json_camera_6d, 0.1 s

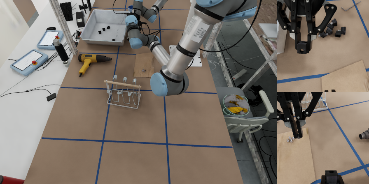R -50 -472 1376, -17 96 20, -95 -21 23, 25. L -16 -391 1287, 10 15 98, 98 13 -12, 8. Camera 1000, 0 -57 -82
{"right": {"position": [-0.050, -0.472, 1.376], "rotation": [-0.267, 0.152, -0.952, -0.949, -0.215, 0.231], "gripper": 0.025}, "left": {"position": [-0.016, -0.391, 1.287], "rotation": [0.149, -0.980, 0.135, 0.984, 0.134, -0.117], "gripper": 0.008}}

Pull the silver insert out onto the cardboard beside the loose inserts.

{"right": {"position": [-0.128, -0.537, 1.407], "rotation": [-0.567, 0.335, -0.753, -0.816, -0.357, 0.456], "gripper": 0.000}, "left": {"position": [0.021, -0.293, 1.283], "rotation": [0.080, -0.883, 0.463, 0.996, 0.058, -0.060], "gripper": 0.000}}
